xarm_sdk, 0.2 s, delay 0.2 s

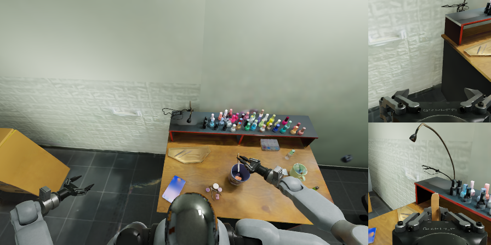R 422 -293 311, 70 66 -26, 69 -73 0, 14. L 307 589 284, 73 -39 -57, -47 -88 0, 102. Camera -69 2 1272, 62 2 -78, 0 -100 -3
right.set_servo_cartesian([422.3, -293.1, 311.5, 179.3, -74.8, 44.2])
right.set_gripper_position(115)
left.set_servo_cartesian([307.2, 588.9, 283.9, 179.7, -55.3, -27.8])
left.set_gripper_position(850)

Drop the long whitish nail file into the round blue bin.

right.set_servo_cartesian([429.4, -309.5, 266.8, 180.7, -81.2, 44.7])
right.set_gripper_position(0)
